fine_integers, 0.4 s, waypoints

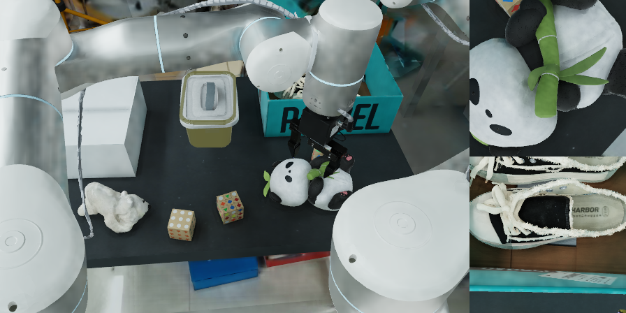R 857 -338 259, 2 -1 -100, 5 -100 1, 84. L 577 -219 200, 0 0 -100, -72 -69 0, 84. Camera 47 -20 870, 64 -3 -77, -5 -100 0
85720,-33830,25877,31317,756,247,8440,57729,-21916,19966,-28850,12337,-38,8440

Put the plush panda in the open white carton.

85720,-33830,25877,31317,756,247,8440,59191,-23490,17431,-28898,12371,3,3575
